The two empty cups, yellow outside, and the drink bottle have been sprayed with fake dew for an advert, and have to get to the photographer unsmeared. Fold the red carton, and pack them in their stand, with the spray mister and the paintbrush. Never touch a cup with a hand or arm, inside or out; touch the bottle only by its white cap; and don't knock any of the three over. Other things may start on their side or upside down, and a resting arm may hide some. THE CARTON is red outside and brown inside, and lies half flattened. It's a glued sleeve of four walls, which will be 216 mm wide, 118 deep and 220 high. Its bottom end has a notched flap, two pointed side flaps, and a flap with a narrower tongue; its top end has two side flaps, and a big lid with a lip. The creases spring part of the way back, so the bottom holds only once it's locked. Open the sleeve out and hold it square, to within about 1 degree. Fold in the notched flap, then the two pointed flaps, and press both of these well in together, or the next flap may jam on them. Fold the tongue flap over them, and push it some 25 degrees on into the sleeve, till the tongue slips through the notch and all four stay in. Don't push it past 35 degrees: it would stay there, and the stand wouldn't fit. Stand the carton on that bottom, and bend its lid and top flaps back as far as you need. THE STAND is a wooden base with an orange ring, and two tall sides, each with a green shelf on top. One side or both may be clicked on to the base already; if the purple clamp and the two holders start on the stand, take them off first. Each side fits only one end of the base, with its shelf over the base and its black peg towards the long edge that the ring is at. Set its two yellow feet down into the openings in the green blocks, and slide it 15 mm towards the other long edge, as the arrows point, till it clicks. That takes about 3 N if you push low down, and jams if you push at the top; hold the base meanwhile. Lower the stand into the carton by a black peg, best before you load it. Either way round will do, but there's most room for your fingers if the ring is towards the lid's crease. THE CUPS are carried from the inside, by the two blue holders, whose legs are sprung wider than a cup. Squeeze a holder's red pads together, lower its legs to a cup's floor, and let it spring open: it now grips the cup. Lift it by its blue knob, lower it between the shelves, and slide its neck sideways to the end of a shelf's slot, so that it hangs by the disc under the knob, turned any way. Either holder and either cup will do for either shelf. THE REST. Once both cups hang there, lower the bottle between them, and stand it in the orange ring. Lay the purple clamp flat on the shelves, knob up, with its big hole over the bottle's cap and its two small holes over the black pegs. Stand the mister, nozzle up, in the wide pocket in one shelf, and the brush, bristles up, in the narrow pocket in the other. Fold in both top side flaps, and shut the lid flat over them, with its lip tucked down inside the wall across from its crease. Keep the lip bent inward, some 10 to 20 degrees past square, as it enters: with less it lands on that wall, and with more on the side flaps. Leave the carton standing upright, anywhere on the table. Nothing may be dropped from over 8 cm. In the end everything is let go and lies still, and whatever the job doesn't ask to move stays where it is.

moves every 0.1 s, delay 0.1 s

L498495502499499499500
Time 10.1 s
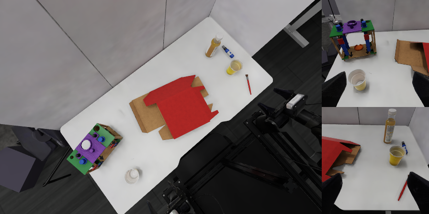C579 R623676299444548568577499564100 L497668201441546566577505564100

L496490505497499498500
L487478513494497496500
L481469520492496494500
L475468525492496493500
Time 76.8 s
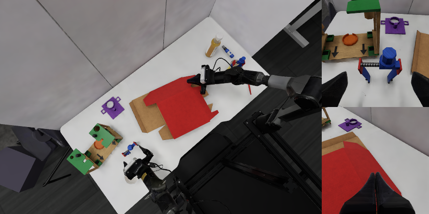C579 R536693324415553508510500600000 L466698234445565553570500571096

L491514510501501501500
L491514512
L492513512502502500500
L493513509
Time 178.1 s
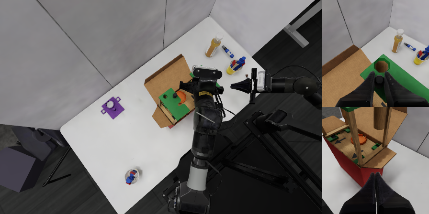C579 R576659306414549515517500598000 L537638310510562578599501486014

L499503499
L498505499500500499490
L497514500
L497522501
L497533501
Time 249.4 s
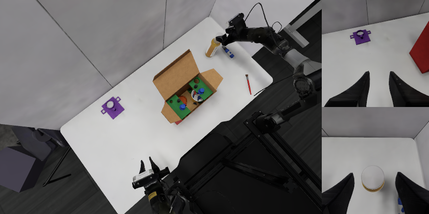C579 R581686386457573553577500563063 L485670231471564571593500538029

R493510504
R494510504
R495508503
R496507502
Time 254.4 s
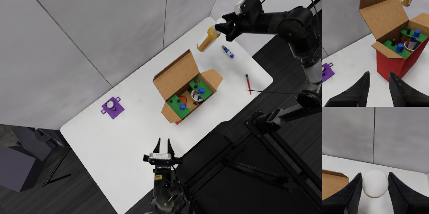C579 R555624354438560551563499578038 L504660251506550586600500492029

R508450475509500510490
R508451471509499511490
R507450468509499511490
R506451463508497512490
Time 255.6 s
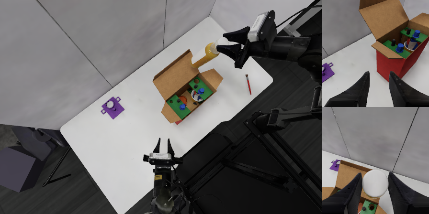C579 R548610326425550543550500587038 L504660251507550586600500492029

R491500473499494502490
R490503475499495501490
R488505476499495500490
R492498483500497502490
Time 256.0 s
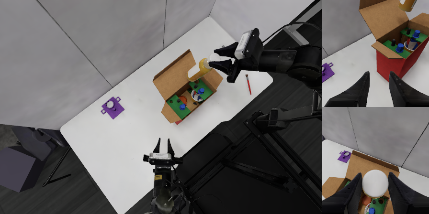C579 R542617315425556534542501591038 L504660251507550586600500492029

R493501488500498501490
R494503491500499500490
R493503491500499500490
R494501493500499500490
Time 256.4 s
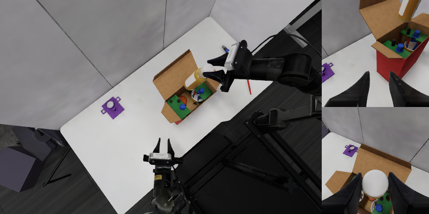C579 R539622310426560530538502592038 L504660251507550586600500492029

R496499494500500500490
R498496496
R500493497500500502490
R500492499
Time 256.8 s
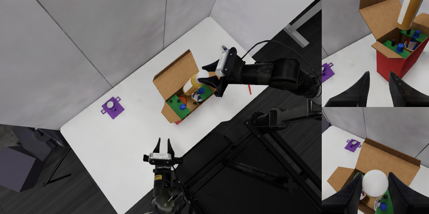C579 R536628306429565527536502593038 L504660251507550586600500492029

R500492499501500502490
R500493498
R499493497501500502490
R501490498
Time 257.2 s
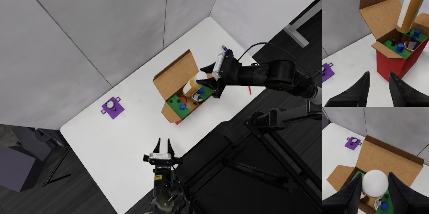C579 R535630306430567526536501593038 L504660251507550586600500492029

R502488499501501503490
R503486501501501504490
R503485502501501504490
R503484502501501505490
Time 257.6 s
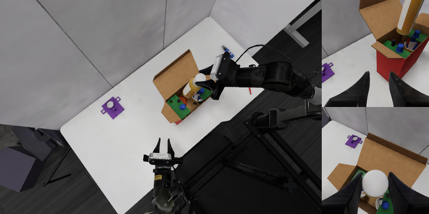C579 R534631305431568525535501594038 L504660251507550586600500492029

R503484502501501505490
R503485502501501504490
R503487502501501504490
R503490502501501503490
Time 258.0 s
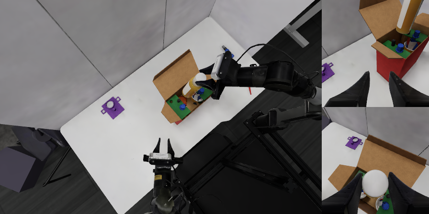C579 R534629305430566525535502594038 L504660251507550586600500492029

R502495501
R501497501
hold
hold
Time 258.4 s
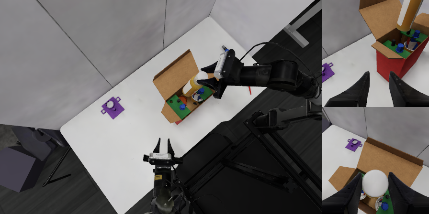C579 R535628305429565526536502593038 L504660251507550586600500492029

hold
R498502500
R497506501501500498490
R494514502500500496490
R492523503500499493490
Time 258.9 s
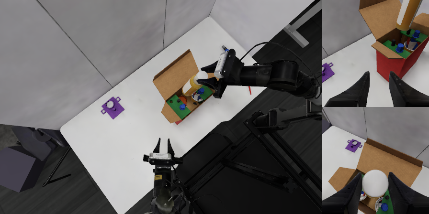C579 R535627305428565527536501593038 L504660251507550586600500492029

R489534503499499492490
R488542503499500491490
R489549502499500493490
R491552502499500495490
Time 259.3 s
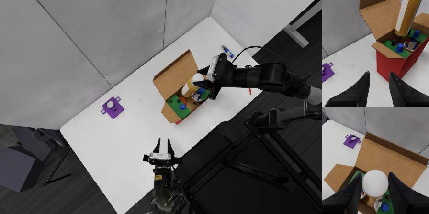C579 R532635306432569526536500593038 L504660251507550586600500492029

R494541502500500497490
R497536503
R499535503
R500530503
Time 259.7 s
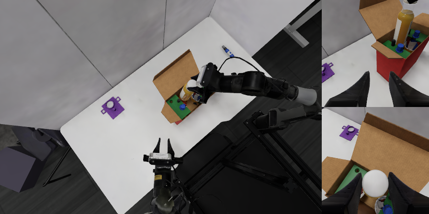C579 R530649305435572525535499594038 L504660251507550586600500492029

R499535503
R500539503
R500534503
R500532503
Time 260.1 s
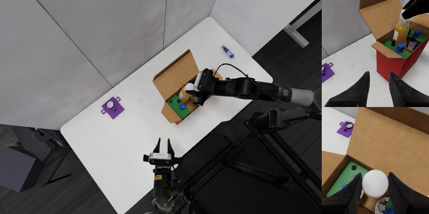C579 R530662306434571526535499594038 L504660251507550586600500492029

R500528502500501499490
R500526502
R501522502
R500520502
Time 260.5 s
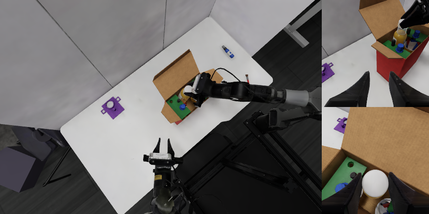C579 R530669306434570526536499593038 L504660251507550586600500492029

R500520502
R500519502
R501520502499500497490
R501519502499500497490
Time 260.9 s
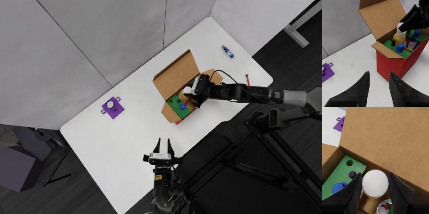C579 R530672306433570526536499593038 L504660251507550586600500492029

R501516502499500497490
R501516502
R501517501
R501516501
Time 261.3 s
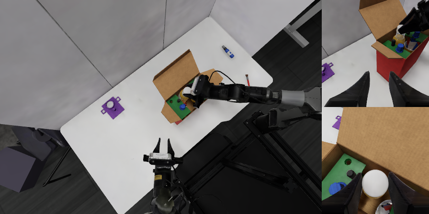C579 R530675306433570526536499593038 L504660251507550586600500492029

R502514501
R502511502
R502510502
R502510502
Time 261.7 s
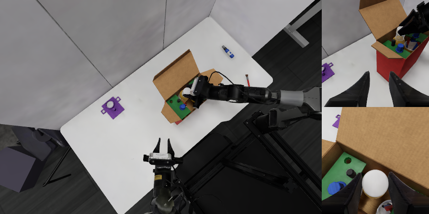C579 R530676306433570526535499594038 L504660251507550586600500492029

R502510502
R501509501
R501506501
R501503500
hold
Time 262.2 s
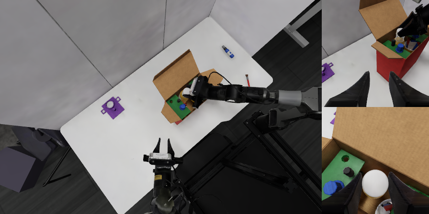C579 R530678306435571526536499593038 L504660251507550586600500492029

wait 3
R501501501
R501503501
R501505501
R500506501
R499506500
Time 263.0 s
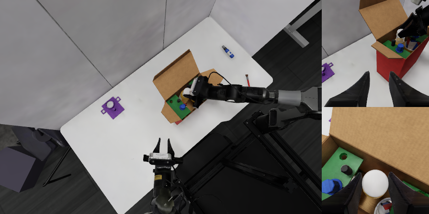C579 R531680307436572526536499593038 L504660251507550586600500492029

R498505500
R498503500
R498502500
R499500500
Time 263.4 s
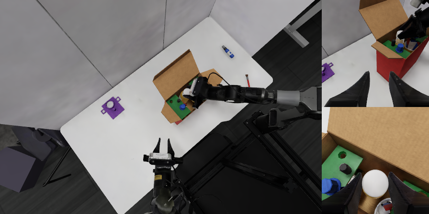C579 R531681307436572525536499593038 L504660251507550586600500492029

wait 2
R499501500
R499502500
R499502500
hold
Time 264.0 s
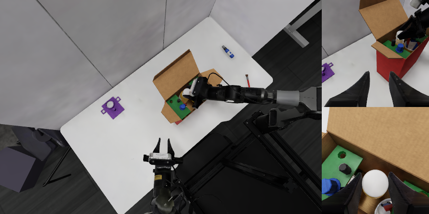C579 R531682307435572526536499593038 L504660251507550586600500492029

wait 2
R499501500500500500514
R499501500500500500510
R499501500500500500507
R503504500
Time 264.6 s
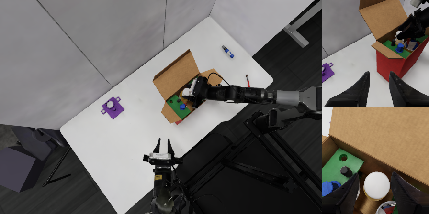C579 R530680307433570526535499594048 L504660251507550586600500492029

R504506500499501497500
R504506500499501497500
R504505500499501497500
R503505500
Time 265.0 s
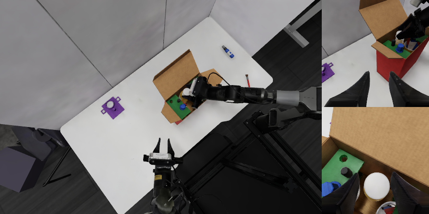C579 R530681307434570526536499593047 L504660251507550586600500492029

R502503500
R501502500
hold
hold
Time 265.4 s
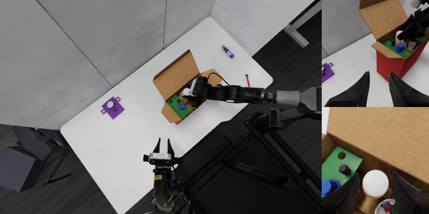C579 R531681307435571526536499593047 L504660251507550586600500492029

hold
R501496499 L494499504
R503491499 L489499509498500500500
R506483497 L478499517496500500506
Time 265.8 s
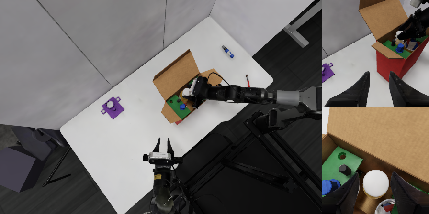C579 R531681307435572526537500593047 L504660252507551586600500492029

R508476496 L470500522494499501506
R508473497500499500500 L469502520494499501500
R510474496 L468506519493499501500
R511475496 L466508519493499501500
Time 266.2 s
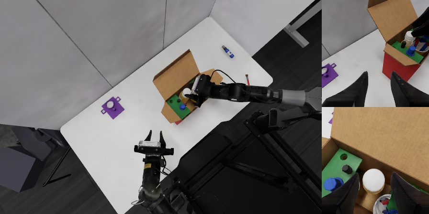C579 R533675307436573526538500593047 L495661260508556583600499491034

R513476497 L464509521493499501500
R519479502 L464512521492499501500
R525482507500500501500 L464514520492498501500
R529485510 L465516519493498501500
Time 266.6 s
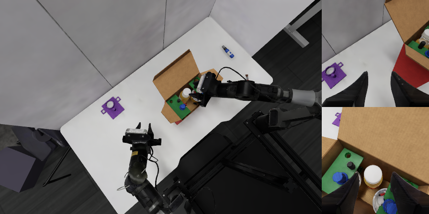C579 R537668306436573525537500593047 L483664268507562578600500491034

R536490512499501501500 L465518517493498501500
R540493513 L466519516493499501500
R543494514500501501500 L466520515493499500500
R530496509 L476514509495499500500
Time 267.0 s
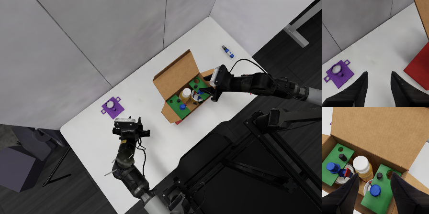C579 R546665310435572525538502592047 L473669274506567574600500492034

R531498508500501501500 L477516508495498500500
R535500509500502502500 L474519510495499501500
R542500511 L470522512494499501500
R531499508 L477517508495499501500
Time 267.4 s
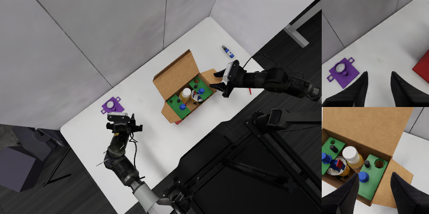C579 R559663315435571527541504591047 L464676280506571570600499492034

R531501506501502501500 L478519506495498501500
R535504506501503501500 L476521507495498501500
R542506508501504502500 L471525508495498501500
R531505505 L478520505496499500500
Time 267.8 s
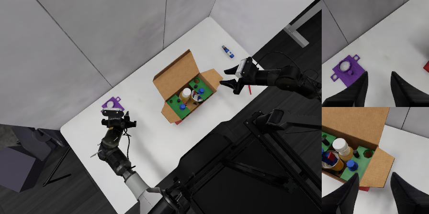C579 R571663318435570530545504589047 L457684284505575566600499492034

R531507503501503501500 L479521504495499500500
R535509503501504501500 L477523505495499501500
R542512504502506501500 L474527506494499501500
R531509501502504501500 L479521503495498501500
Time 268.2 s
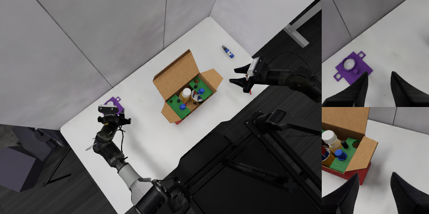C579 R581665320435568533549504587047 L451691286505578563600499492034

R529510500502504501500 L480524501495498500500
R531511500502506501500 L478527502495499501500
R535513500503507501500 L475531503495499501500
R523510498502504501500 L482522500496499501500
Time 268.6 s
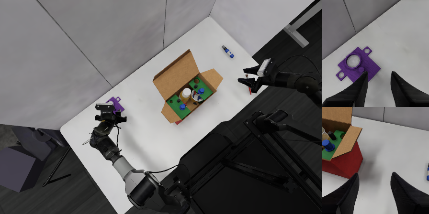C579 R594668322437566540556503583047 L443702289505581558600499493034

R514507497 L485519498496499501500
R509505497501501500500 L486517499496499501500
R509505497 L485517499497499501500
R508505497501501500500 L487517498497498500500
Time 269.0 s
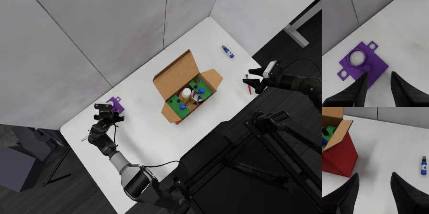C579 R599669322438565544559502581047 L439709290505583555600499493034

R506505497 L488513497497498500500
R504504497500501500500 L490509498
R502504497 L492506497
R501503497 L493505497
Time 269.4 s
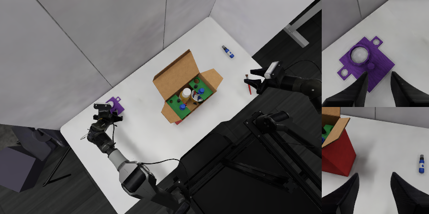C579 R601670322438565545560502580047 L436715290505585553600498494034

R501503498 L493505497498499501500
R502503498 L492506498
R502503498 L492506498
R501503499 L494503497
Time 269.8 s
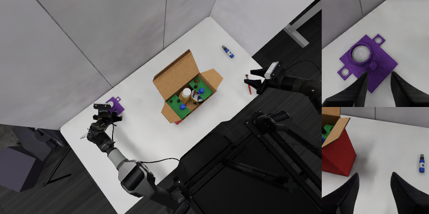C579 R601670321438565545560502580047 L435717290505585552600498494034

R501502499 L495500496
L496498497
L496497497
L497498497
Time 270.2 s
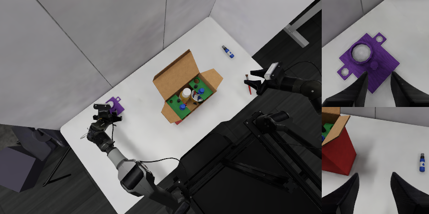C579 R601671321439565545560502580047 L435718290505585552600498494034

L497498497
L497498497
L498498498
L499498499
L500497500
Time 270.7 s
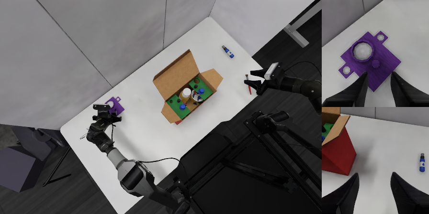C579 R601671321439565545560502580047 L434719289505586551600498494034

L500497500
L500498500
hold
hold
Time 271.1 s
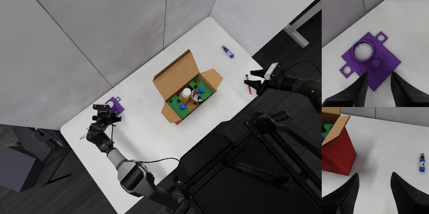C579 R601671321439565545560502580047 L434718289504586551600498494034

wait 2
L500503502
L499506504
L499513508499500501500
L498519511
L498517509
L499516511
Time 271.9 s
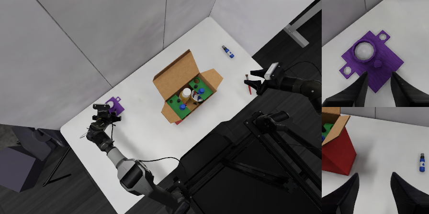C579 R601671321439565545560502580047 L433721290504586550600498495034

L499514512
L499514512
L499512510
L499511509
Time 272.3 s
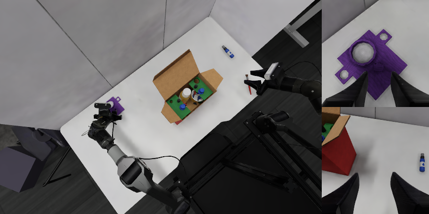C579 R601671321439565545560502580047 L433725292505587550600498494034

L499510510
L499510510
L500509509
L500508508
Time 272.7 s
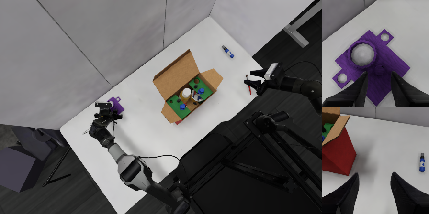C579 R601671321439565545560502580047 L433727293505587550600498495034

L500507508
L500506507
L500505506
L500504505
